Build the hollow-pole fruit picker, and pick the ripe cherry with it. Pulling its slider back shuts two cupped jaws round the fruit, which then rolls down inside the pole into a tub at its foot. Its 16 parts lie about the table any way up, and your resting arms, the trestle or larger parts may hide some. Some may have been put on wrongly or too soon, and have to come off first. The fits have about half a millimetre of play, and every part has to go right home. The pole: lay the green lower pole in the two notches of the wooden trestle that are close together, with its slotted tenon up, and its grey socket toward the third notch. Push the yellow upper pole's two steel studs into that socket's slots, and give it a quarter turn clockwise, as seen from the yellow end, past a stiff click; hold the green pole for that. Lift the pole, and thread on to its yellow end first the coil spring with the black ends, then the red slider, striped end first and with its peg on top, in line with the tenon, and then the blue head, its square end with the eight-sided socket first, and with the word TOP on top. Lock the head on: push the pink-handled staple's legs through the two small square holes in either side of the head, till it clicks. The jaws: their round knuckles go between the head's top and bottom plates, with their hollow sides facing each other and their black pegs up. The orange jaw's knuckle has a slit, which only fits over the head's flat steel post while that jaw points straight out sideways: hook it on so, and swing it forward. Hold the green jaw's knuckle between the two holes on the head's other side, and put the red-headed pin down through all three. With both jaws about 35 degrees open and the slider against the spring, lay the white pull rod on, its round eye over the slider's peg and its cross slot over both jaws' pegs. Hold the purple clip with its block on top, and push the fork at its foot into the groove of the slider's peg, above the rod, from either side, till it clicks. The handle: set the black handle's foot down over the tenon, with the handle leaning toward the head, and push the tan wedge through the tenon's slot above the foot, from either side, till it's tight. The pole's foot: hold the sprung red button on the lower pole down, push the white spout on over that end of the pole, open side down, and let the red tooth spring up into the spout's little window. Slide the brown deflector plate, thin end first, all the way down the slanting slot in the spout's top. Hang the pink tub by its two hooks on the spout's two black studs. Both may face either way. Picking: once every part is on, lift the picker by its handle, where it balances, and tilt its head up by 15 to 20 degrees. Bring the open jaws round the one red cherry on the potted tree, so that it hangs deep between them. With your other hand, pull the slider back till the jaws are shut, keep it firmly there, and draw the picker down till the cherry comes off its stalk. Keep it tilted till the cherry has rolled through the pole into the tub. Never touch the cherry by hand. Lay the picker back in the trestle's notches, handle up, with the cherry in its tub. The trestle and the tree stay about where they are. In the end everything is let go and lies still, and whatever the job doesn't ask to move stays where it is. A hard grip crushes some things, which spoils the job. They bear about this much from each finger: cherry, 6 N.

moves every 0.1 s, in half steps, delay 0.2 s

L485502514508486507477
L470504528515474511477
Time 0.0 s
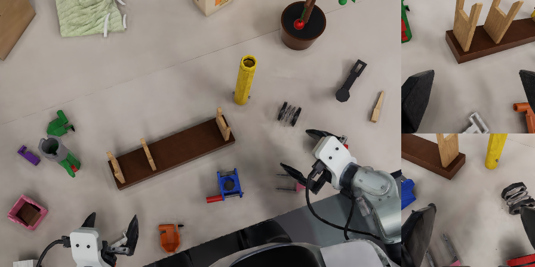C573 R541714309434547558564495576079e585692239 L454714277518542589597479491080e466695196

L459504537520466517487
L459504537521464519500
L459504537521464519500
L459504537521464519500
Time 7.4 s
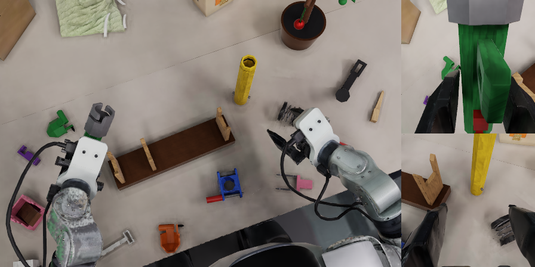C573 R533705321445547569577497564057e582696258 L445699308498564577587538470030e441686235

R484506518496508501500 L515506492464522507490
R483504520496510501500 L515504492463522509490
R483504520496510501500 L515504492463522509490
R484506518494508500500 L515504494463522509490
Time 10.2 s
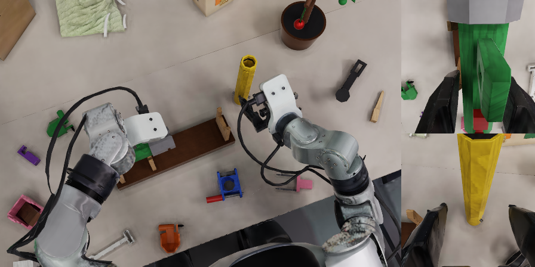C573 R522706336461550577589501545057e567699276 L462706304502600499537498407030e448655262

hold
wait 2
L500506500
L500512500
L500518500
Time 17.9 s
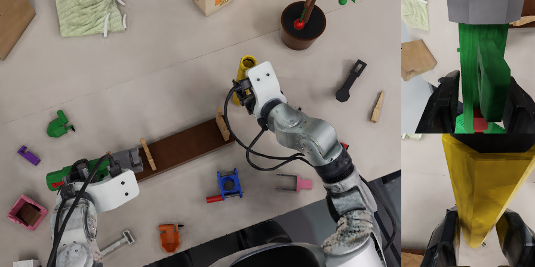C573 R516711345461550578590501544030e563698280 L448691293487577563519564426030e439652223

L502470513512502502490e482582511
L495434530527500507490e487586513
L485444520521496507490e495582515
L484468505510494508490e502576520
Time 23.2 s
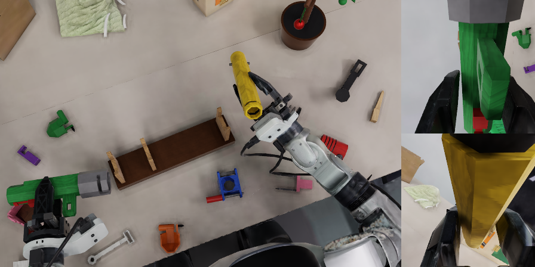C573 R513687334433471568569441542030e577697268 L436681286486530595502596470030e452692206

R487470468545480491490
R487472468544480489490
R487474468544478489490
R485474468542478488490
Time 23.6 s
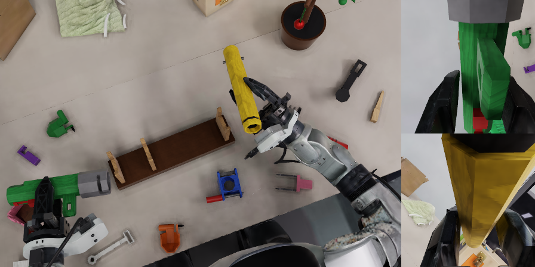C573 R511682329424460550560427532030e576695272 L436681286486530595502596470030e452692206

R485476468540478488490
R484476465540480486490
R484476465540480486490
R485476468541480484490
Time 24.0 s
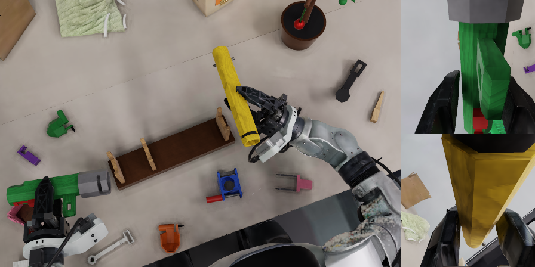C573 R507679323414458529549415520030e576693276 L436681286486530595502596470030e452692206

R488476473541480484490
R488478473539482483490
R489480475538482485490
R488480477539482483490
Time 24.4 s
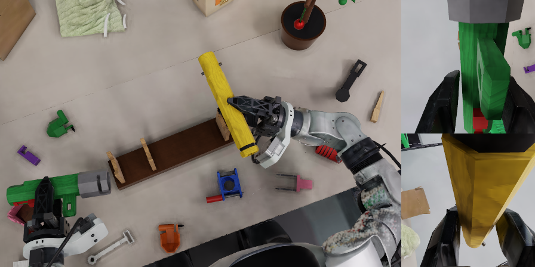C573 R504677317407464507536407503030e575689281 L436681286486530595502596470030e452692206

R490482480539482483490
R493484483539486483490e488478523
R494486485539486483490
R494484487542486482490
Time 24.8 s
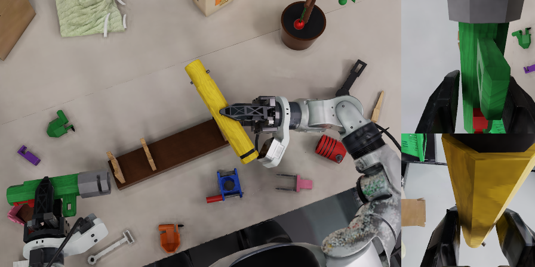C573 R501676312404476488525404485030e573684286 L436681286486530595502596470030e452692206

R495486490540486481490
R496488492540488481490
R496490492540488481490
R497490495540488481490
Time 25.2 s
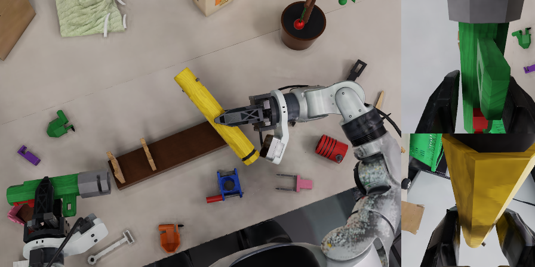C573 R500675310403493476515408464030e571680290 L436681286486530595502596470030e452692206

R497492495540488481490
R497496497540490479490
R497496495540490479490
R497496495542490480490
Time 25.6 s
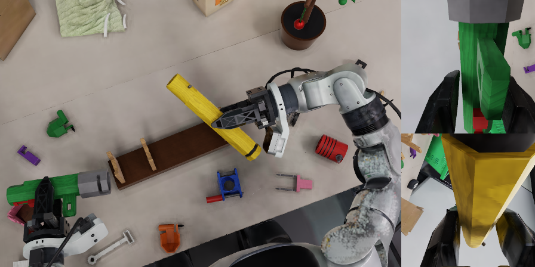C573 R499675309406513470507418443030e570674293 L436681286486530595502596470030e452692206

R497496497542490482490
R495498496542490482490e502458507
R493498496542492480490e503458505
R492500493542492482490
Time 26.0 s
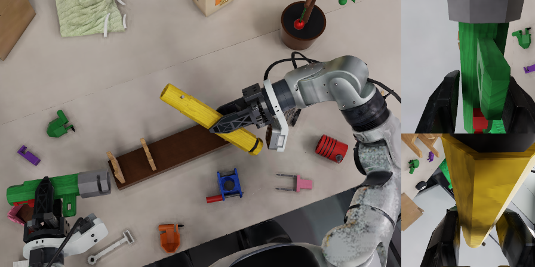C573 R499676308411533469501434425030e569669295 L436681286486530595502596470030e452692206

R489502490542490482490
R490500491544492483490
R489500490544494483490
R487502487544494483490
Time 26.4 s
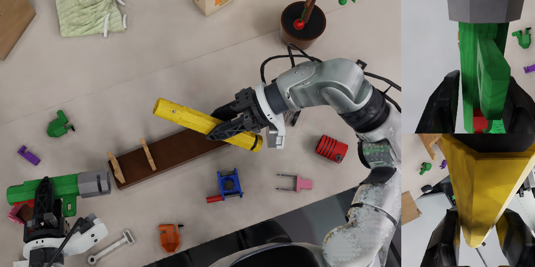C573 R497677306418551475500455411030e568663296 L436681286486530595502596470030e452692206

R486502485544494483490
R483504480543492484490e491468503
R481504475540492486490e489466503
R478506472542492486490
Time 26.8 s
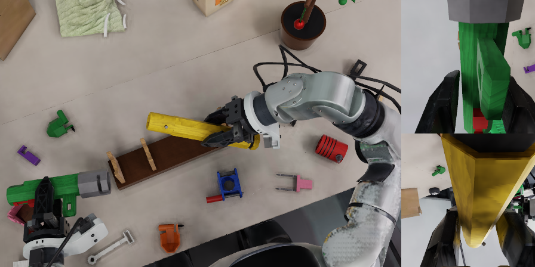C573 R495679304426566489499482402030e566660297 L436681286486530595502596470030e452692206

R476508469540492486490
R478506472538494487490
R482506477533496490490
R485506481526498492490
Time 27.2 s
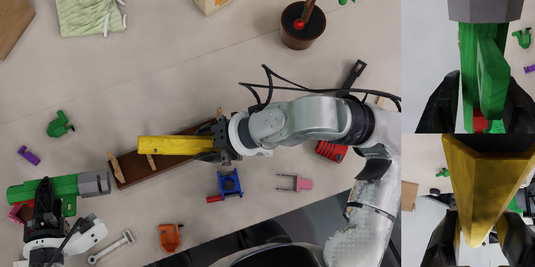C573 R491681299433574503504508400030e562655298 L436681286486530595502596470030e452692206

R492502487516498497490
R490498491511500497490e490476497
R490496492513500498490e489474496
R489498490516500497490
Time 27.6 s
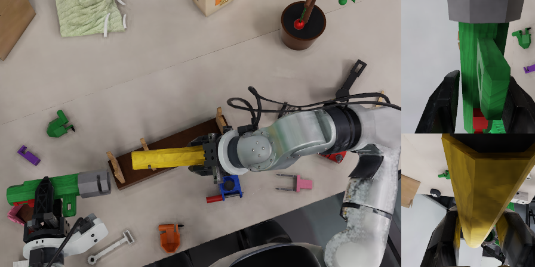C573 R490683297437577512507521403030e558652298 L436681286486530595502596470030e452692206

R489502488514498496490
R487500487514498496490
R490496492509500499490
R494494498
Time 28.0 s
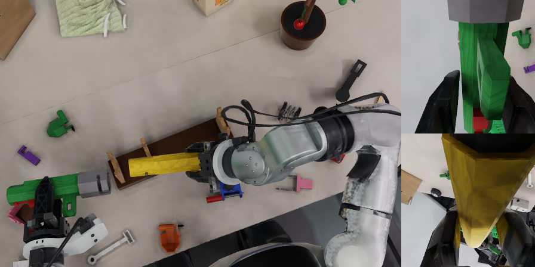C573 R488684295439577519510531405030e556648298 L436681286486530595502596470030e452692206

R497494501
R496492501
R496492501
R495492503
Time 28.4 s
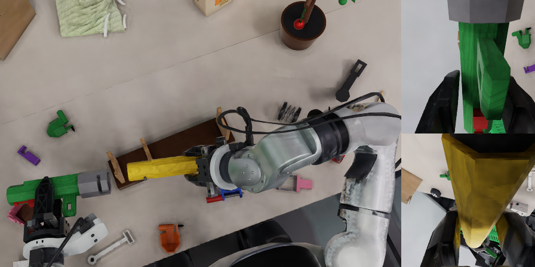C573 R488684294440577520511532406030e554647298 L436681286486530595502596470030e452692206

R495492503
R496492501
R498494499
hold
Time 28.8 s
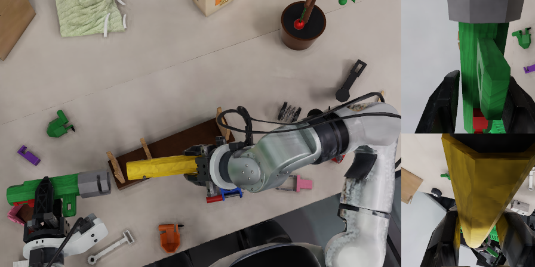C573 R488683294440577520510532406030e554647298 L436681286486530595502596470030e452692206

hold
hold
R497502497507500498490
R494504494514498496490
R493508489517498493490
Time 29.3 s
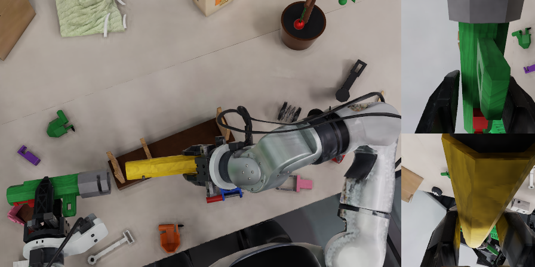C573 R487683294439576521509533406030e553646298 L436681286486530595502596470030e452692206

R494512487518498491490
R494512487516498490490
R498512493510500495490
R503508499
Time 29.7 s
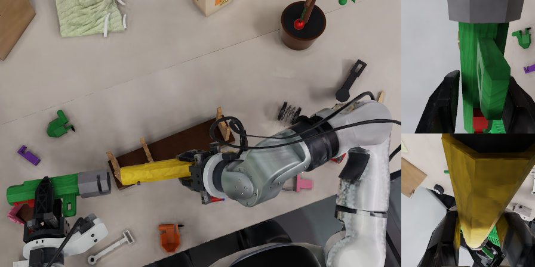C573 R485683292441576528513543411030e549644298 L436681286486530595502596470030e452692206

R504506501
R504504501
R504504501
R504504501
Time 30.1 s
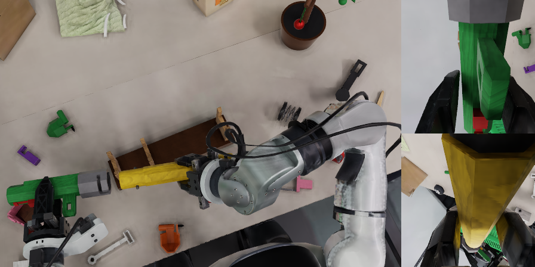C573 R485684292441575530513545411030e548643297 L436681286486530595502596470030e452692206

R503504499
hold
hold
hold
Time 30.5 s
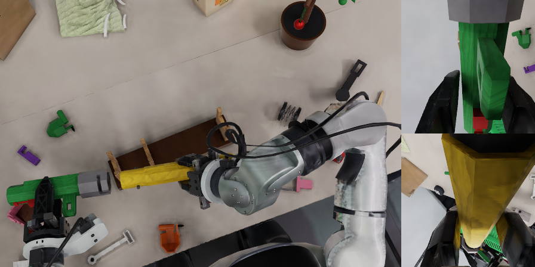C573 R486684292442576530513545411030e548643297 L436681286486530595502596470030e452692206

hold
R494500500
R487500500
R482500503498500499490
R482498505
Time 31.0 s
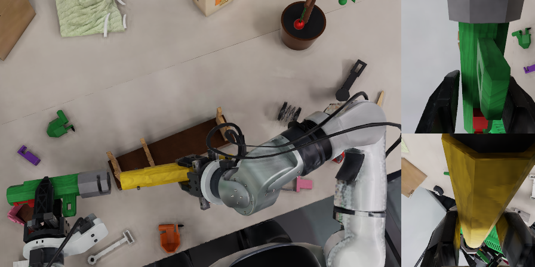C573 R485685291442576529513544411030e547643297 L436681286486530595502596470030e452692206

R481496506
R485496506
R492496506
R496496505
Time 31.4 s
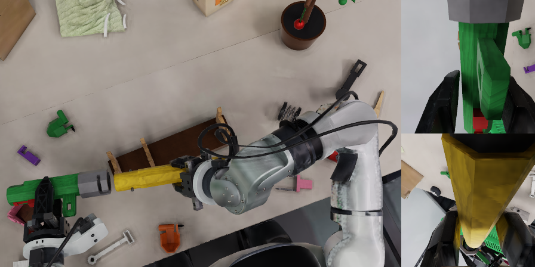C573 R482685291443577528514542410030e545644297 L436681286486530595502596470030e452692206

R497494503
R497494503
R497496503
R497498503
hold
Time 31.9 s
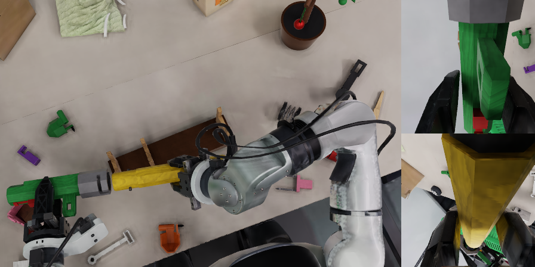C573 R482685291443577528513543410030e544643297 L436681286486530595502596470030e452692206

hold
hold
hold
R499498502
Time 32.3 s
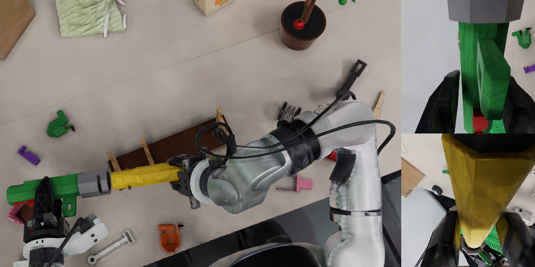C573 R482685291442577529513543411030e544643297 L436681286486530595502596470030e452692206

R497496501
R496496501
R494496500
R492498499
R494500500
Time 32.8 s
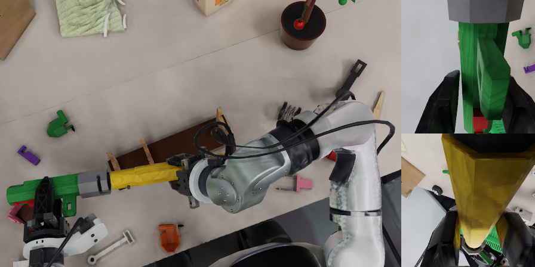C573 R481684292443577529513543411030e544643297 L436681286486530595502596470030e452692206

R494500500
R496500501
R494500500
R494500500
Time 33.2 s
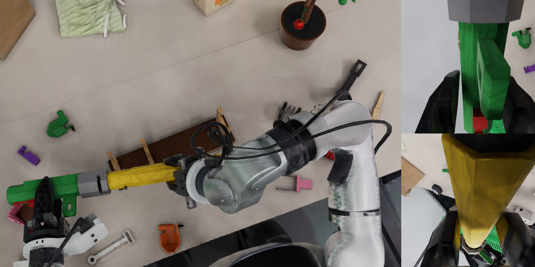C573 R480684291443577528513543411030e543643297 L436681286486530594502595470030e452692206

R494498498
R494498498
R488498498 L504498501
R486500498
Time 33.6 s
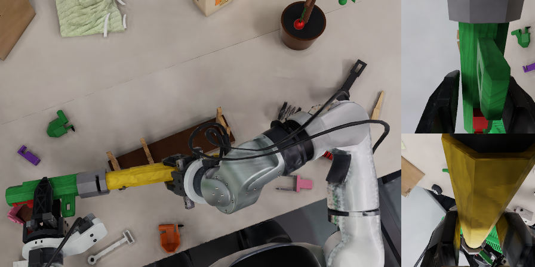C573 R479684291442577529514543411030e541643297 L435681285486530594502595470030e452692206

R485500499
R485500499
R484500499
R485500499
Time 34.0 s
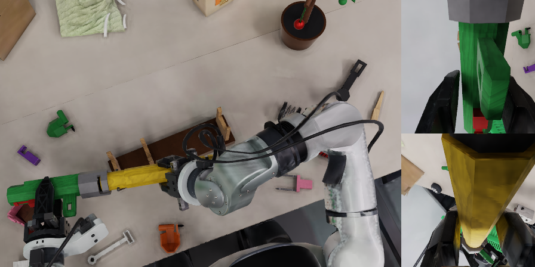C573 R477684291442577529514543411030e539643296 L436681285486530594502595470030e452692206

R486500498
R486500498
R486500498
R486500498
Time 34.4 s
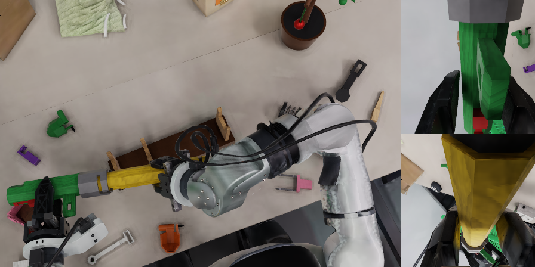C573 R474684290442576529513544411030e537642296 L436681285486530594502595470030e452692206

R484500497
R486500498
R484500497
R484500497
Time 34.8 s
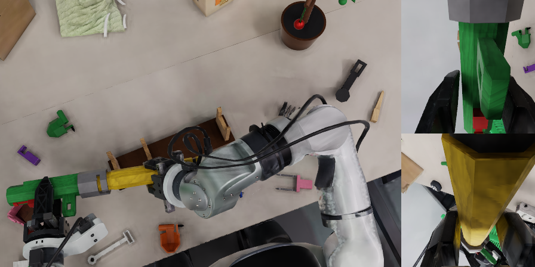C573 R472684290442576529513544411030e534642295 L435681286486530594502595470030e452692206

R484500497
R490500497
R494500498 L506500502
R495500496 L508498501
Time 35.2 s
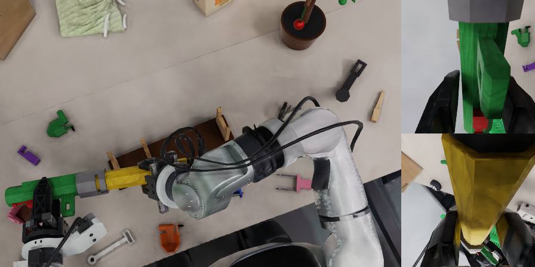C573 R470684290443577529513544411030e532642294 L435681285485530594503595470030e452692206

R495500496 L508498501
R495500496 L508498501
R497500497 L508498502
R497500497 L508498502
R497500497 L508498502
R495500496485498499490 L508496502515504505490
R496500494472498497490 L508494502527504507490
R497498495461498496490 L508494502537504508490
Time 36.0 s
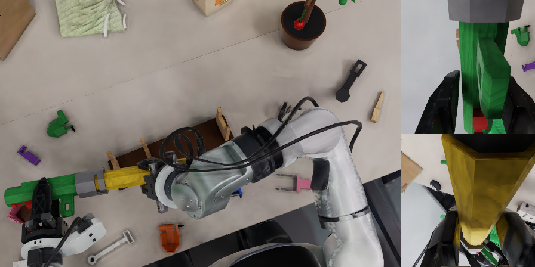C573 R470684290443577528514543411030e532642294 L434681285484529595503596472030e454694206

R498498493459498495490 L510492503539504509490
R498498493459498495490 L510494503539506509490
R498498493459500495490 L508494502539506510490
R498498493459500497490 L510494503539506510490
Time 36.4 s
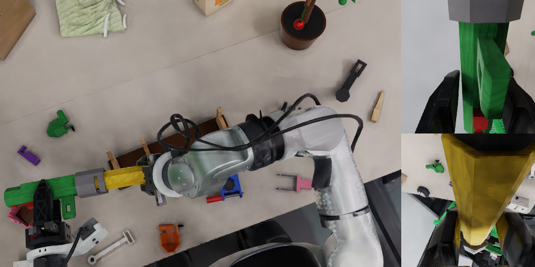C573 R470684290447584510516521404030e533643295 L434681285483506598499600494030e460699206

R497498495459498495490 L510496503537506508490
R497498495459498495490 L510496503537506508490
R497496495459498495490 L510496503537506508490
R499498496459498495490 L512498502537506508490
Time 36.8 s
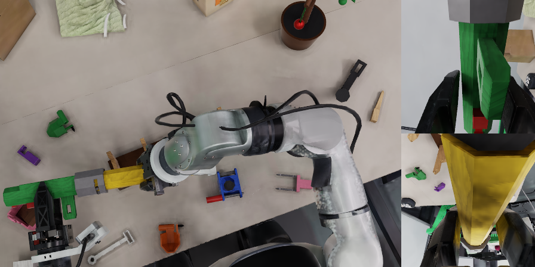C573 R469684289450586489516497401030e533645296 L434679285484481597494598518030e465703208

R499498496461498496490 L512500502535506507490
R499500496462498494490e489494494 L512502502536506505490
R499500496462498494490e488492492 L514502502536506505490
R499500497476498496490 L513504504524506504490
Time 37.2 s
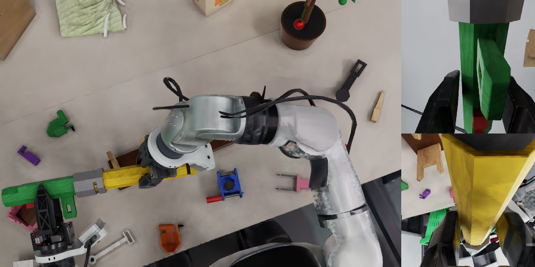C573 R470684288452582468516473405030e532645295 L434678285486458590489591541030e467706212

R499500497488500498490 L513504504510506503490
R499494496493500502490 L514496502506506502490
R499492496495500503490 L512494502504504501490
R499492496 L512496502504504501490
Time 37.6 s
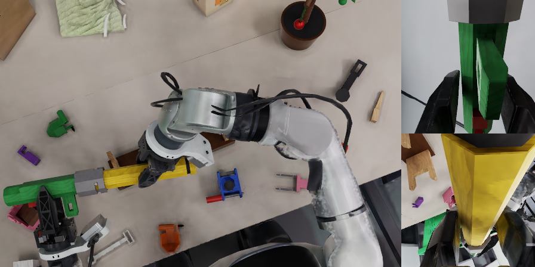C573 R470685288455581462515465408030e530644294 L434680285487451586488587548030e468708215

R499492496 L512496502504506501490
R499492496 L512496502504504501490
R497494495 L510496501
R497494497 L510496501
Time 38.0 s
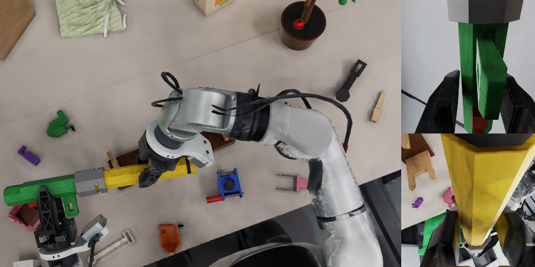C573 R470685288455580461515464408030e530644294 L434679285487450586488587549030e468708215

R497494497 L510496501
R497494497 L510496501
R497494497 L510498501
R497494497 L510498501
R497494497497500503532 L508498501
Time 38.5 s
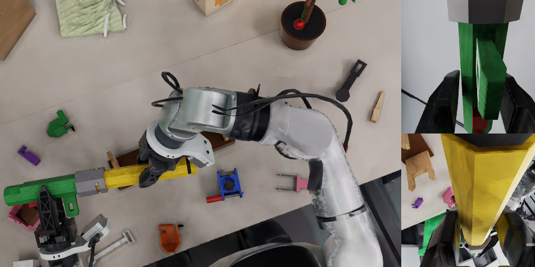C573 R470685288455580461515464408030e530644294 L434679285487450586488586549030e468708215

R497494497497500503532 L508498501
R499498497499500502526 L505502504
R503502499501500498506 L489506501497496497490
R503502499 L491504501
R503502499 L494502500
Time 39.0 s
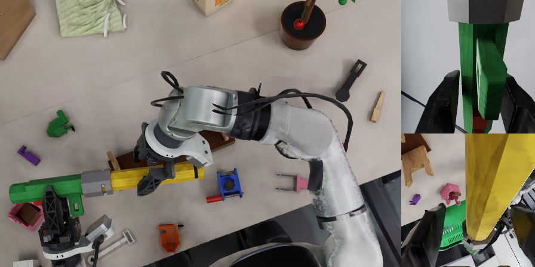C573 R469683288453579460516463409061e530644294 L437678285491448585489585551030e468708215

L496502501
R505464504
R510426508
R509440511
